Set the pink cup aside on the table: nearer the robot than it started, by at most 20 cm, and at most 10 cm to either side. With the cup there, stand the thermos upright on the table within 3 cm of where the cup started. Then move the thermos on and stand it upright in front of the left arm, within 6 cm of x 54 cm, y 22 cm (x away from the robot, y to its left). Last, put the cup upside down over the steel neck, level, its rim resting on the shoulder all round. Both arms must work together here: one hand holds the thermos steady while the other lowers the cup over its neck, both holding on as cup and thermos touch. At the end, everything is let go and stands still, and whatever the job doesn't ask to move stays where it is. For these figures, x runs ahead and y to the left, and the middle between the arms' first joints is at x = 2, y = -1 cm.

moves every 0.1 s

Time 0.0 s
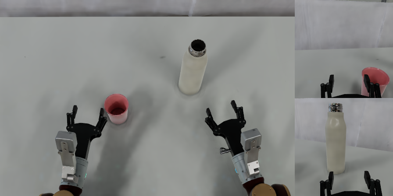C565 R551743353470500595595494530066e582730212 L462738349514506599599497487066e443727205

R497492503 L501500493498501500500
R493484506 L502501486497501501500
R488473510500499502500 L505503480495502502500
R485467511e505501512 L508507478493503502500
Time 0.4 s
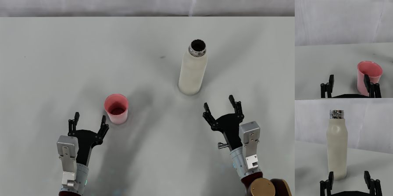C565 R549737355470502595595496530066e581730214 L464740343516513598599497484066e442725200

R489475508e509500510 L505504485496502502500
R489476508501499501500 L509508491496502502500
R487473510 L516515492495503502500
R486468510 L518515492495503502500
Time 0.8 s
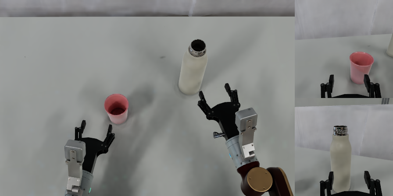C565 R544727359469501595595497531066e582730219 L469744339519520596598499481066e441724197

R488472509501499502500e505500515 L514514496496502501500
R490478508e508499514 L512512499497502501500
R492481506 L510511500497501501500
R492484504 L508508500
